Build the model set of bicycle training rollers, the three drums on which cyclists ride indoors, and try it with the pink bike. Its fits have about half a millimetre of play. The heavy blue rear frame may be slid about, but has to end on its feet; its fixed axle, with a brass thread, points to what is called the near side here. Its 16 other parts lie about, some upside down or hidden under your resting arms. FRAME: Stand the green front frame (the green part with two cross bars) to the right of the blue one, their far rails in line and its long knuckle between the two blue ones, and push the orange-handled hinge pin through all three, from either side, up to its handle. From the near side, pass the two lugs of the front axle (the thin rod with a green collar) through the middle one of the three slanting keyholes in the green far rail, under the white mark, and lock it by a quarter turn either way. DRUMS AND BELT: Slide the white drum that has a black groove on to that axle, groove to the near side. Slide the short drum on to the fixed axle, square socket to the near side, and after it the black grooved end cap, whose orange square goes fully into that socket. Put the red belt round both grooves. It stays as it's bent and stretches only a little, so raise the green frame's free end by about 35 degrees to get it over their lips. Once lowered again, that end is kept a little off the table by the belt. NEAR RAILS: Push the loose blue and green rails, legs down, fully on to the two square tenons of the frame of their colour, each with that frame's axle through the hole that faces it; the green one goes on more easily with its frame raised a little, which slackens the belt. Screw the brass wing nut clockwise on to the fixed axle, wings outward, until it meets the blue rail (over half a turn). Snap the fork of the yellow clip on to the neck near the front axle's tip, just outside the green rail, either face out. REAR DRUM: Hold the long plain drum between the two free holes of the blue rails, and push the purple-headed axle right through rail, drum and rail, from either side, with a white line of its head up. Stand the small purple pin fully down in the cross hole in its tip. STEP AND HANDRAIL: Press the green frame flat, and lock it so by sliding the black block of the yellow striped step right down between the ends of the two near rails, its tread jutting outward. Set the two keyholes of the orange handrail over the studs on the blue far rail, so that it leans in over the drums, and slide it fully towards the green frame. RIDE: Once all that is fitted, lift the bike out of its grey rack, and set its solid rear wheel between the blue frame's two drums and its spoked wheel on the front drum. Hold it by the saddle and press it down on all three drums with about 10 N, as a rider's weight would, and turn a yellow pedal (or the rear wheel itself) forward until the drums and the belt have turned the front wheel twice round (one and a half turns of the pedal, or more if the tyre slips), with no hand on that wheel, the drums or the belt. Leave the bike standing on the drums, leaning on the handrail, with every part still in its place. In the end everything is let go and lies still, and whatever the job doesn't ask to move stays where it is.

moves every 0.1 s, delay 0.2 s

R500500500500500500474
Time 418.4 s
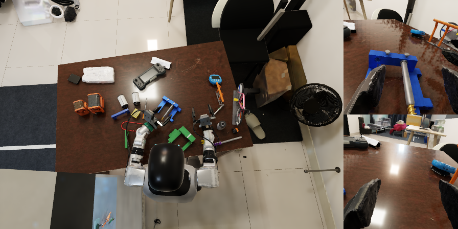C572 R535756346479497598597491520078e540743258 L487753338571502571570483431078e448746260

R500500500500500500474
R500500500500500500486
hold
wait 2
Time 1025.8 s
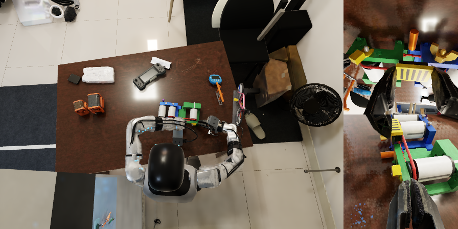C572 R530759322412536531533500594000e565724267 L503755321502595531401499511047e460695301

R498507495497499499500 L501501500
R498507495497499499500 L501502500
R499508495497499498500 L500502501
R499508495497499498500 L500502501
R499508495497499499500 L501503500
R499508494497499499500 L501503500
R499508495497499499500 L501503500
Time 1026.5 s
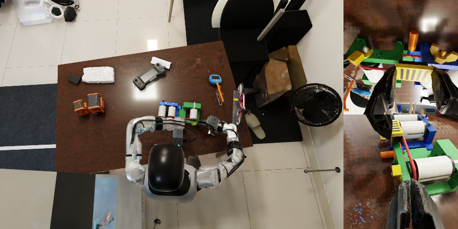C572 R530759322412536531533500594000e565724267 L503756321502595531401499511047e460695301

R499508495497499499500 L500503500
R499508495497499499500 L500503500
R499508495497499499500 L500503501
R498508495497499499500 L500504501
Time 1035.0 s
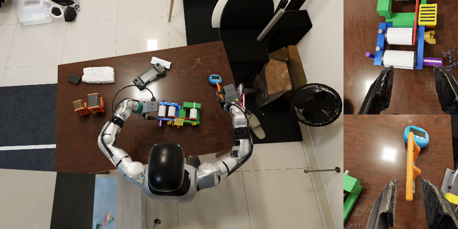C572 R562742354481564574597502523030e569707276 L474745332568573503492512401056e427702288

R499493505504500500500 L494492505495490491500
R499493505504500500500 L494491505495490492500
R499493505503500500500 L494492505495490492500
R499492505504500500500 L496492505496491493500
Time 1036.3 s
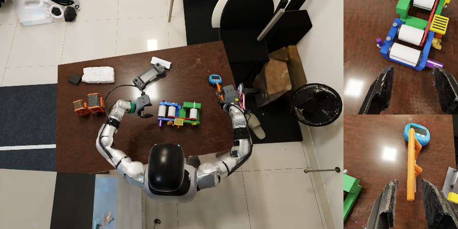C572 R562744354481565574597502523030e569708276 L469743335576564511515499401056e425703286

R499489505504500500500 L502495501
R499489506504500500500 L502495501
R499489506504499500500 L502495501
R499489505504500500500 L501495501
R500489506504500500500 L501496501
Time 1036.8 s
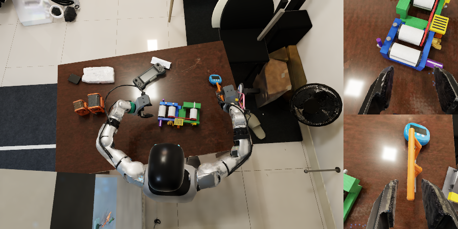C572 R562744354481565574597502523030e569708276 L469743335576564511515499401056e425703286

R499489506504500500500 L500498501
R500489505504500500500
R499489505504500500500 L501498500
R499489505504499500500
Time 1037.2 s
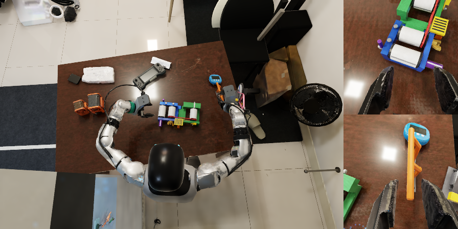C572 R562744354481565574597502523030e569708276 L469742335577563511515499401056e425703285

R499489506504500500500
R500489505503500500500
R500489505503500500500
R500489505504500500500
R500489506504500500500
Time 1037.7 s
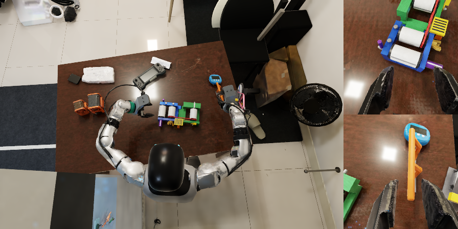C572 R562744354481565574597502523030e569708276 L469742335577563512515499401056e425703285

R500489506504500500500
R500491506504500500500
R500492507504500500500
R500494508504500500500
R500495508503500500500
R499495508504500500500
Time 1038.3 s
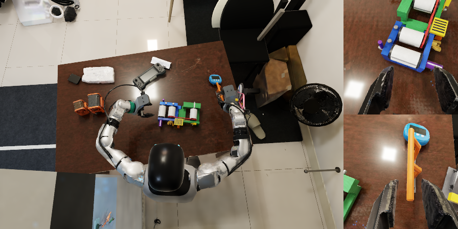C572 R562745354482565574597502522030e568709276 L469742335577563512516499401056e425703285

R500494509504500500500
R499494509504499500500
R500496508503500499500
R499495508504500499500
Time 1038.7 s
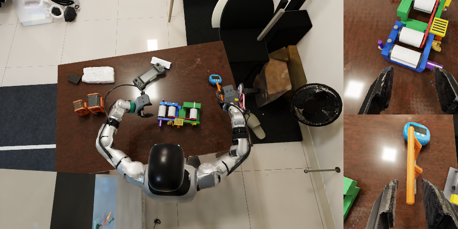C572 R562746355481565574597503522030e568710277 L469742335577563512516499401056e425703285

R499494508504500499500
R500494509504499500500
R500495508504499500500
R500492508504500500500
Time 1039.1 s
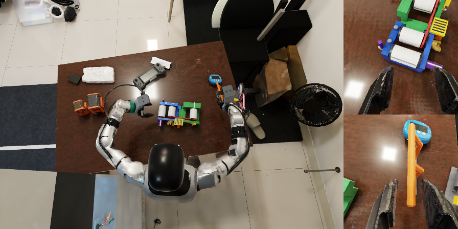C572 R562748356482565574598502522030e567711277 L469742335577563512516499401056e425703285

R499490507504500499500
R499490506503500499500
R498490506503499500500
R498490506504499500500
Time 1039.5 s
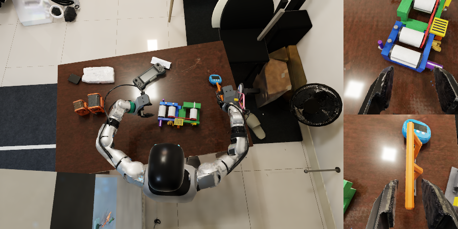C572 R562749356482564574598502522030e566711278 L469742335577563512516499401056e425703285

R499490506504499500500
R498489506504499500500
R498491505503500500500
R498491505503500500500
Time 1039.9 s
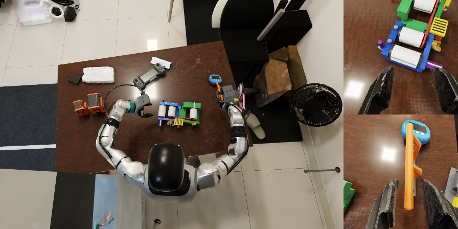C572 R563749356482564574597502522030e566711278 L469742335577563512516499401056e425703285

R498491505503500500500
R498490505503499500500
R498490505503499500500
R498491505503499500500
R499490505504500500500
R499490505504500500500
R498490505503499500500
R499489506504500500500
